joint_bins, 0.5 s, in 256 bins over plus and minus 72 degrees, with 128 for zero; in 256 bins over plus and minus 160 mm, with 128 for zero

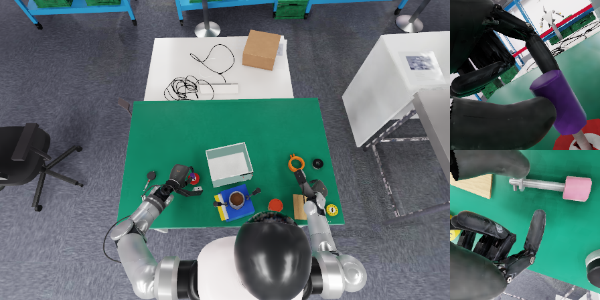R joints -4 -12 1 -81 38 0 39, 398 -387 34, 32 19 -93, 51 -86 0, 36, tips 35 131 112, 45 141 146, 30 99 79, 7 105 80, -18 110 73. L joints -37 36 -61 -68 -53 8 2, 460 237 83, 30 -8 -95, -92 23 -31, 21, tips 74 -130 89, 90 -129 135, 48 -91 76, 27 -99 79, 11 -103 74. Camera 51 53 1287, 42 0 -91, -4 -100 -2

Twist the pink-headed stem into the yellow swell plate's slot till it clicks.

128 135 119 128 137 134 123 84 128 128 128 128 128 128 128 128 128 128 128 128 128 128 128 127 127 128 129 129 127 128 121 135 136 143 129 122 130 128 128 128 128 128 128 128 128 128
